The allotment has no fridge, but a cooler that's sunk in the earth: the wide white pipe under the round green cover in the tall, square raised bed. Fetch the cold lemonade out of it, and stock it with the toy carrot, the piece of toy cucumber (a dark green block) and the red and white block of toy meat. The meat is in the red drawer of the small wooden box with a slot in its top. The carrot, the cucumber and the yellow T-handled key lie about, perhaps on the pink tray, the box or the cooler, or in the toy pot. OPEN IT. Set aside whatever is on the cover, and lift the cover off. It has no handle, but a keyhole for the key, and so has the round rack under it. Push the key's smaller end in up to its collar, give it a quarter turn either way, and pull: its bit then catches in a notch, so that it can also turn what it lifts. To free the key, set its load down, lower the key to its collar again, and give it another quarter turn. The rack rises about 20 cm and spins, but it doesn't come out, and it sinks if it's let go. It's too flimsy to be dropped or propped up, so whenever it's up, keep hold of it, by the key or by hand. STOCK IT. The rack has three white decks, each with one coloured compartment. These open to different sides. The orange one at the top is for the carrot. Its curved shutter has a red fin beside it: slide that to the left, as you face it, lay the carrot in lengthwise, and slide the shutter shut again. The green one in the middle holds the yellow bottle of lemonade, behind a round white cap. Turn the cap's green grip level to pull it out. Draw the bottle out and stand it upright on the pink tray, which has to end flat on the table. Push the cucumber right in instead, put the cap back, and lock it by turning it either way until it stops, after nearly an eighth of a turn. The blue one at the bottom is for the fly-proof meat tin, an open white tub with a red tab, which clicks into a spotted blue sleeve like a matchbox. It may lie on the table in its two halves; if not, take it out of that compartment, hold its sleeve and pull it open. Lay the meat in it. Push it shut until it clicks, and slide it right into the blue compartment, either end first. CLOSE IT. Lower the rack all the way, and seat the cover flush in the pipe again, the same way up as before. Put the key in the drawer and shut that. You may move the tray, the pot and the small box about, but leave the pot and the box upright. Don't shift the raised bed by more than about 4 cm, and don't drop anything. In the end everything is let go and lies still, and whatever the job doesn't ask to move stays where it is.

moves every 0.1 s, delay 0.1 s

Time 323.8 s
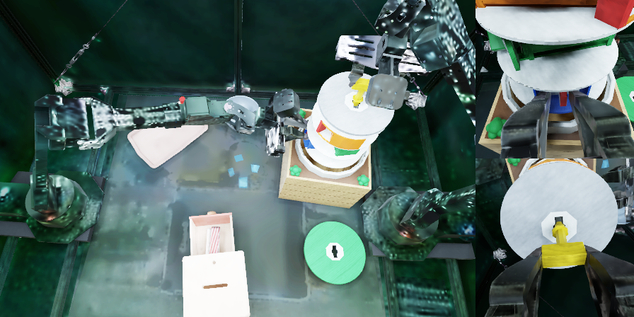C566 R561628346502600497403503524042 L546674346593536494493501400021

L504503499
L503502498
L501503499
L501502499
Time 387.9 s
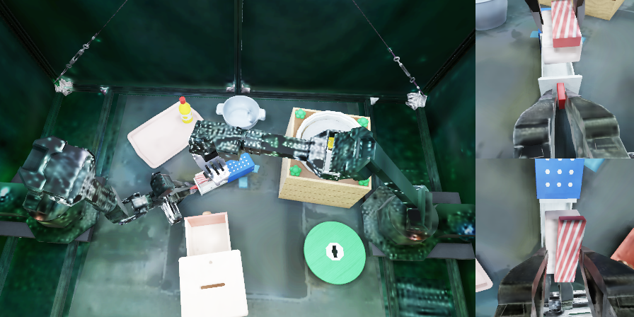C566 R482713335504600498554496416034 L470726329584535542545500411008

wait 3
R500500501
R501502502
R502504502
R501504503
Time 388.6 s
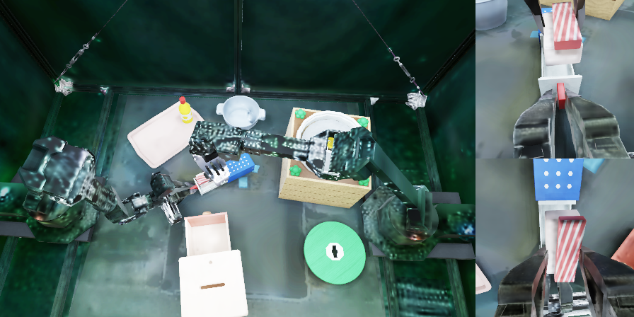C566 R483714335505600498554496416033 L470726329584535542545500411008

R500503503
R500503501
R500503501
R500502500
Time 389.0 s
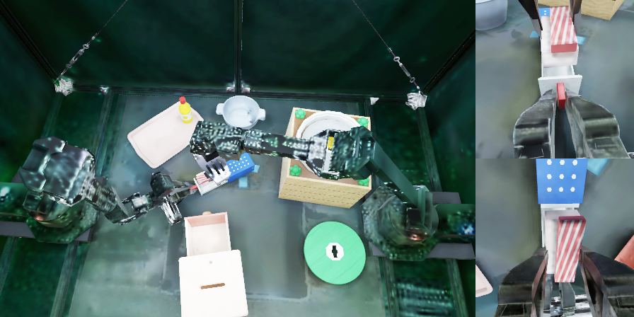C566 R483715336504600498553496416033 L470726329584535542545500411008

R500502500
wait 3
R500501500
R500502500
R500502500
R500502501
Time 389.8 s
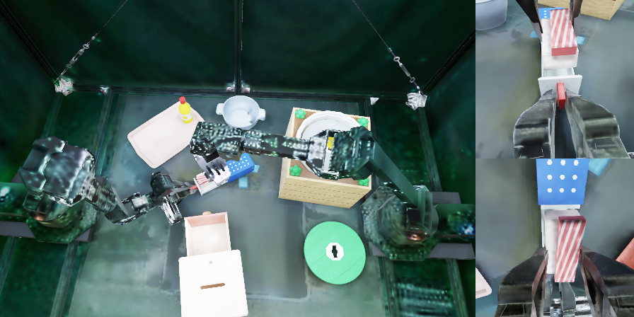C566 R483715336504600498554496416033 L470726329584535542545500411008

R501502501
R500503500
R500503500
R500503500
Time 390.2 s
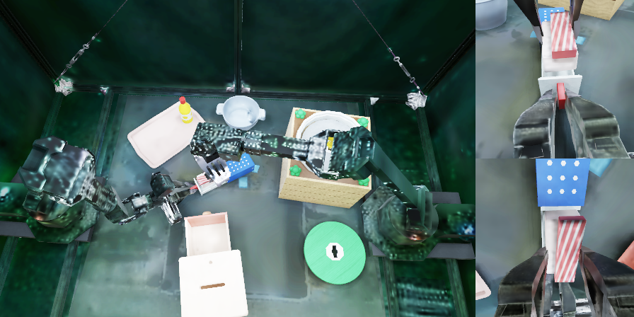C566 R483716336504600498554496416033 L470726329584535542545500411008

R501504500
R501506500
R501508500
R501508500
